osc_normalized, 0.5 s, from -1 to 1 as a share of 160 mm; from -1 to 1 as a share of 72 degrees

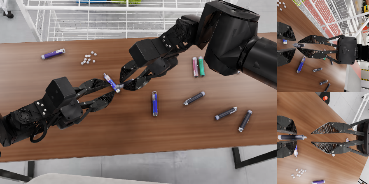R 449 -30 126, -16 57 -81, 87 46 15, 14. L 424 14 151, 48 -73 -49, -86 -50 -9, 18. Camera 145 -10 901, 34 -6 -94, -6 -100 5

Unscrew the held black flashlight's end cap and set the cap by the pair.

[0.002, 0.000, -0.001, 0.000, 0.000, 0.000, 1.00, 0.007, -0.028, -0.028, 0.009, -0.015, -0.008, 0.61]
